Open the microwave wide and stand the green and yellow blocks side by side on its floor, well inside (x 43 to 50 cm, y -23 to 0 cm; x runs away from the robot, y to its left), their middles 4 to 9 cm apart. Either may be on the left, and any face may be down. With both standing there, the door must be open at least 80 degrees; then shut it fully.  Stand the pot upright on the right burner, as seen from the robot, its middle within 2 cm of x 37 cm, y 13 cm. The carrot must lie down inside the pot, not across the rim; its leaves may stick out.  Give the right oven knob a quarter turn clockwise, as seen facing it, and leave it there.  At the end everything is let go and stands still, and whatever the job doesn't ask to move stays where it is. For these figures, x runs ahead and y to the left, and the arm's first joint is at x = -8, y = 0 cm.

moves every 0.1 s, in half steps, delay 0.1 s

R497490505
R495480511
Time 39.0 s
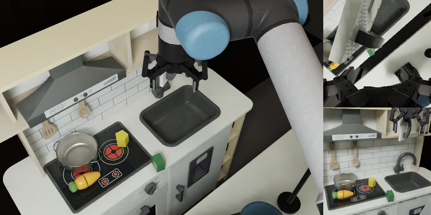C550 R508652392499600498600501494085

R492470516
R492470515
R492468516500500498500
R489466518
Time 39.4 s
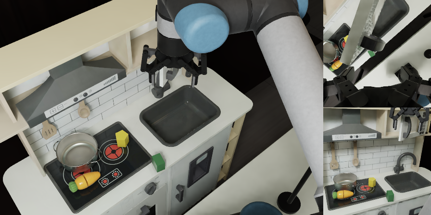C550 R507648394499600498600501494085

R489464518
R489464520
R491462520502500499500
R490462522
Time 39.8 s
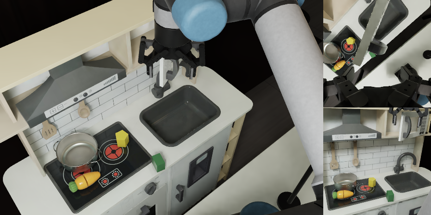C550 R506644397499600499600501494085

R490460522
R491464520
R498470526
R503476530
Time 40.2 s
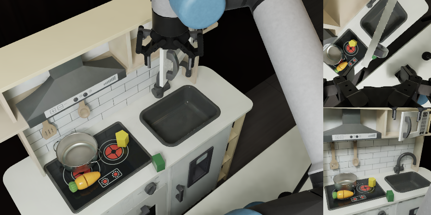C550 R505639400500600500600500494085

R510480535
R509486529
R514490533
R518496534
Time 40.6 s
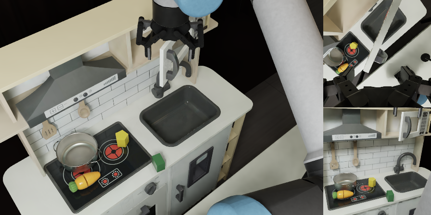C550 R505637403500600500600500494085

R524498537
R523500533
R530502526500504498500
R537502518500508498500
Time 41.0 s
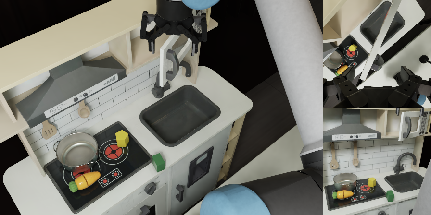C550 R508636407500600500600500494085

R532502510500508498500
R537502501502510499500
R539502493502512500500
R535504490502510500500
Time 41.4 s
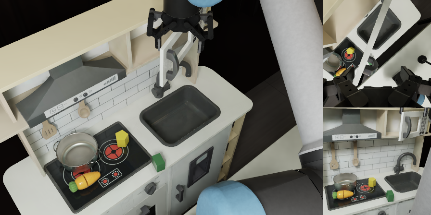C550 R512636409500600501600500490085

R538504489502512500500
R540504487502514499500
R542504488504516499500
R535504490502514499500
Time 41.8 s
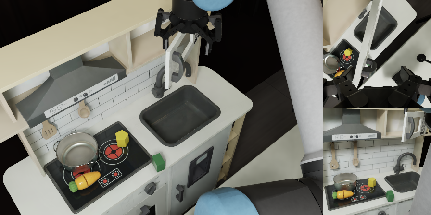C550 R516636408500600502599500485085

R537502491504516499500
R539502491504518499500
R544502490504520499500
R546504491505522497500
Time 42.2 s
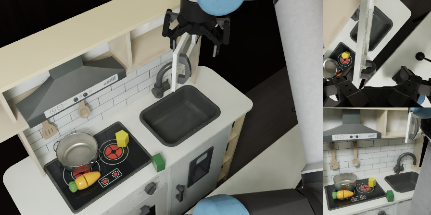C550 R521636407501600504598500479085

R548504489505522497500
R548504489507524498500
R550504490507524498500
R548504489507524498500
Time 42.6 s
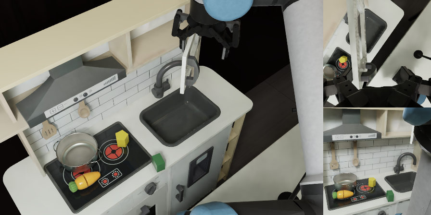C550 R526636406502600506595500470085

R550504490507524498500
R549504492507526496500
R549504492509528496500
R549504492509528496500
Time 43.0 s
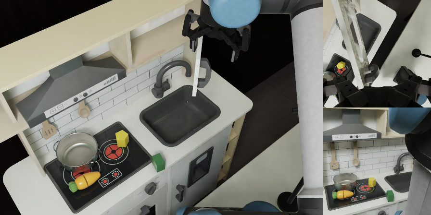C550 R532636405504599509592500460085

R549504492510528494500
R549502492510530494500
R551502492510530494500
R549504494508530494500
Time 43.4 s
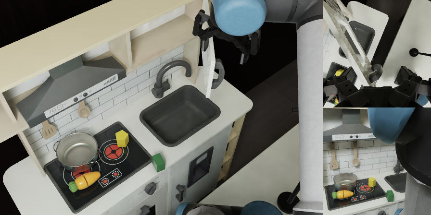C550 R538636404508599513586500450085

R549504494508530494500
R549504494508530492500
R551504494508530492500
R549504494508530492500
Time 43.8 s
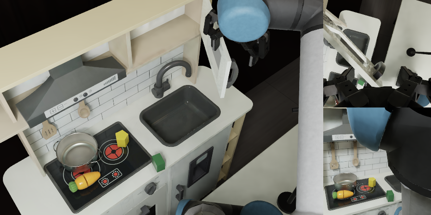C550 R544636404512598515580500439085

R551504494510530492500
R551504494511530490500
R551504492511530490500
R549504494509530490500
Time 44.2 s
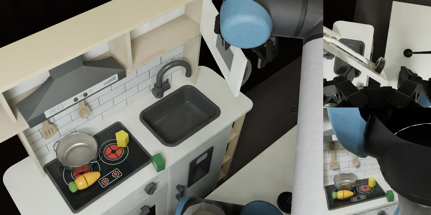C550 R550636403518597518571500430085

R551504494509530490500
R550504496507530489500
R552504499507530489500
R549504500507528489500
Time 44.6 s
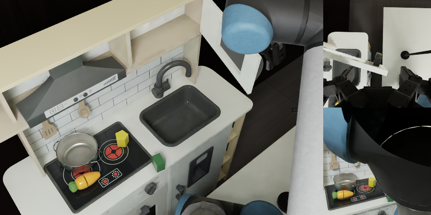C550 R555636403524595519562500422085

R549504500507528489500
R549504502507528489500
R551504503507528489500
R549504502507528489500
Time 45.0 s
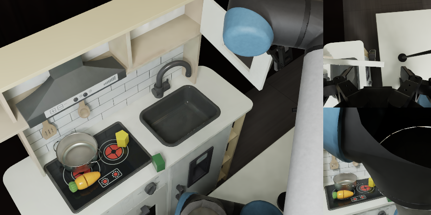C550 R561636403530593519553500415085

R549504502507528489500
R549504502507526489500
R528496497504520491492
R508490492501514494492
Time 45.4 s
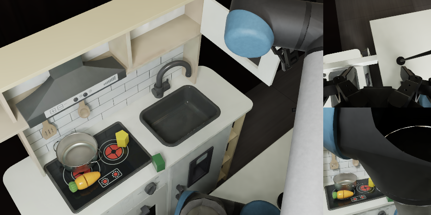C550 R567636404537591518543500410085

R488484489501508496492
R480484489
R472480487500502500490
R469480486500500500491
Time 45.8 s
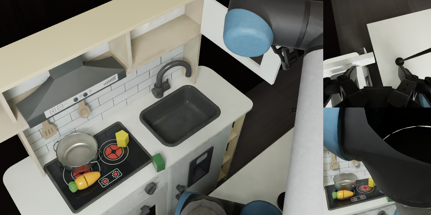C550 R566634403539591517540500408077

R465478485498500500491
R465476485498500500491
R463476484498500500489
R463474484498500500491
